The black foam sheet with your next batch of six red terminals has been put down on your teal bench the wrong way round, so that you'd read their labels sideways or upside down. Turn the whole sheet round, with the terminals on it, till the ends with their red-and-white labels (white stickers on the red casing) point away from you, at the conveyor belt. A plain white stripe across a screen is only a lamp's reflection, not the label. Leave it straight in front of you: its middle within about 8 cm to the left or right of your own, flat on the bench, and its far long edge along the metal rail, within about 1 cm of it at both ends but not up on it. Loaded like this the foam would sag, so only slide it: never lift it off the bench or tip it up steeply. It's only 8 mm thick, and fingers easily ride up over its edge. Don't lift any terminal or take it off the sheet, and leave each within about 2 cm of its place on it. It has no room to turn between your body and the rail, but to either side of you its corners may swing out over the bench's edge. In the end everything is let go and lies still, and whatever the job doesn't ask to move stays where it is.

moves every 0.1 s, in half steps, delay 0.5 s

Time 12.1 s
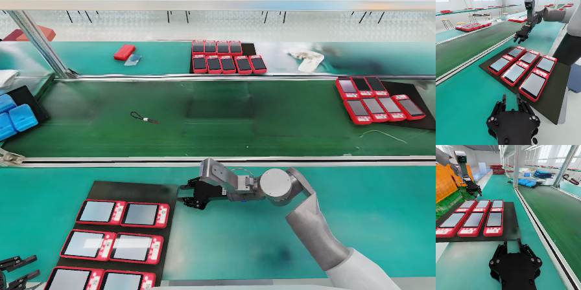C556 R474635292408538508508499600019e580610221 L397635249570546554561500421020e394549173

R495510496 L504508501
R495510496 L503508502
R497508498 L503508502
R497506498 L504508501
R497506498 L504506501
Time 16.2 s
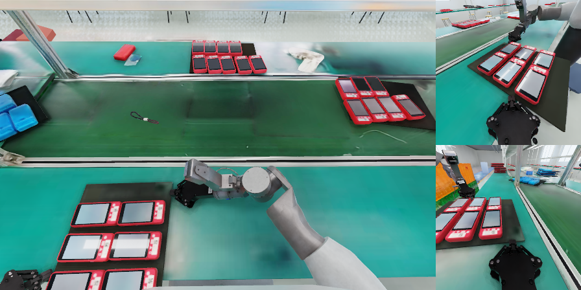C556 R464642295408539505505499600000e573611227 L403642245569547555562500421000e395551172

R482498511 L518500483
R481498508500496500500 L519500482
R477498510 L521500478500504497500
R481498508 L519500482
R480500507502496501500e499492532 L519500482
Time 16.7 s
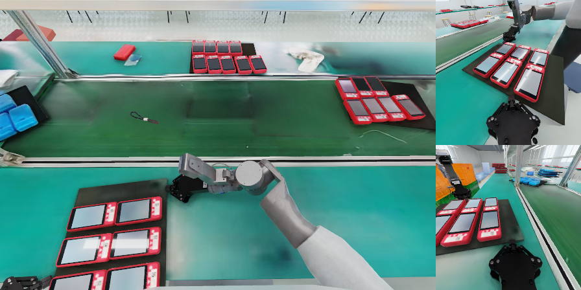C556 R460642299408538503503499600000e571610233 L404642242569547555562501421000e398551169

R473498510502494501500e497490540 L521500478498504499500e519504484
R481500506 L520500483e518504486
R481500506500496500500 L521500486
R475500506 L522498484
R479498504500496500500 L519498484
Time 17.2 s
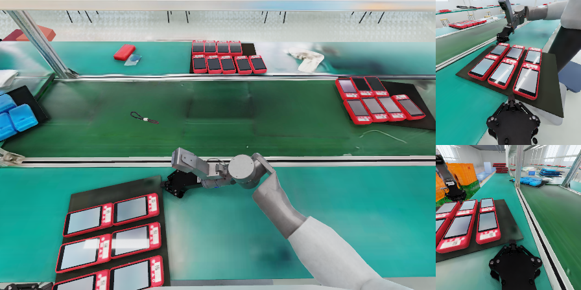C556 R456642301408538501501500600000e567609238 L407642239570546554561501421000e400551167

R478498503e494488531 L520500483
R472500504500494500500e492486537 L523500482501504498500
R479500502500494500500 L520500487
R477500500500494500500 L522500487
R474500501 L525498484
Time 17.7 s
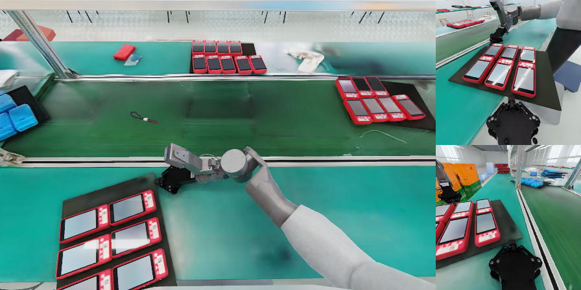C556 R451642304408538498498499600000e565607244 L410642235570547554561500421000e403551165

R478500499 L524498485
R478500496500494500500e494488525 L522500487500506497500
R475500496500494500500e494484531 L522500487
R476500495500494500500 L522498487e518506489
R478500493 L522498487e520504487
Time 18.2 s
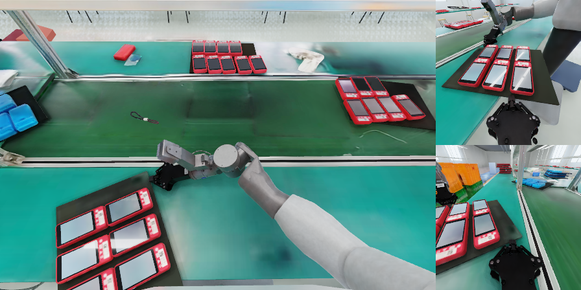C556 R447642306408538495495499600000e563605251 L412642233571547553560500420000e405550163

R478500493500494500500 L519498492
R478500493 L516498495
R480500493e493486522 L516498495
R480500493e496486522 L516498495
R486500492503494500500 L515498496
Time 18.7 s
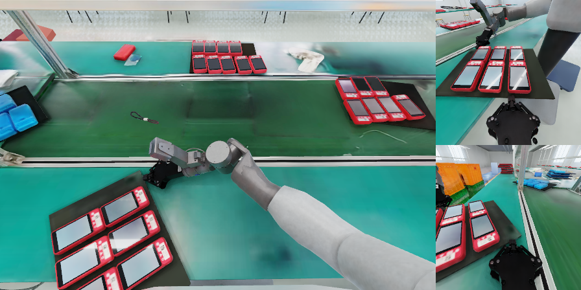C556 R442642307408538493492499600000e560602256 L416642229572546552559499419000e407550161

R484500491 L516498495501504498500
R484500491499496502500 L516498495
R484500491 L516498495
R484500491498496499500e494488518 L516498495
R487500490e498486519 L515498496
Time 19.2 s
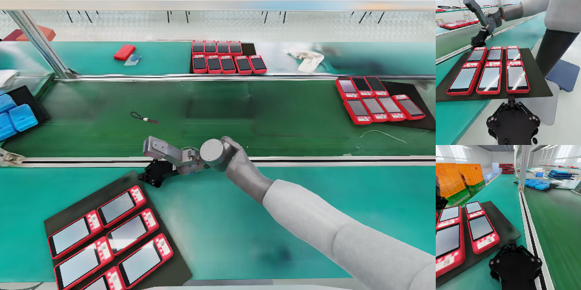C556 R438642307408538492490499600000e558600260 L418642228572546552559500419000e409550160

R490500490 L515500496
R490500490 L515500496
R487500490499496502500 L515498496502504497500
R487500490 L516498495
R488500489 L515500496
